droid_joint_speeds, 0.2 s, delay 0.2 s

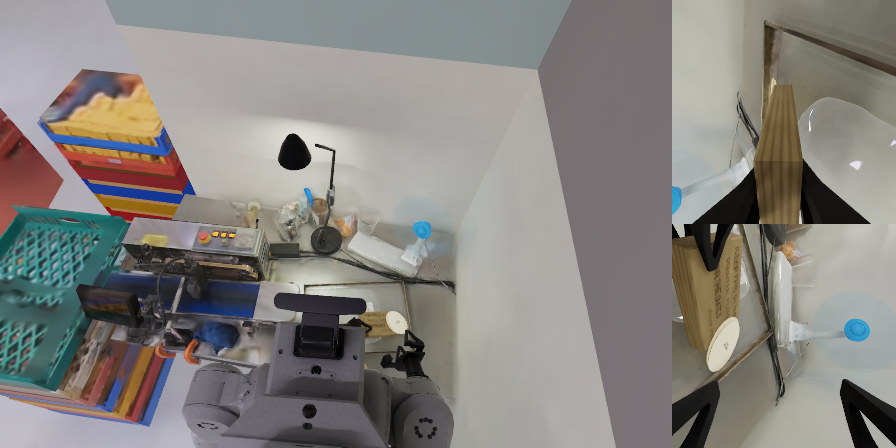R joints 51 -2 -12 127 68 18 11, 300 -270 202, 92 18 -34, 38 -20 91, 89. L joints -9 13 -36 -100 -89 -33 25, 366 -146 101, 27 -81 -53, -17 50 -85, 25. Camera -139 -41 1556, 57 3 -82, 6 -100 1

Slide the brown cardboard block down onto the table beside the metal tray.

[0.00, 0.00, 0.00, 0.00, 0.00, 0.00, 0.00, 0.01, 0.05, 0.04, -0.04, -0.11, 0.14, 0.02, 0.30, 1.00]
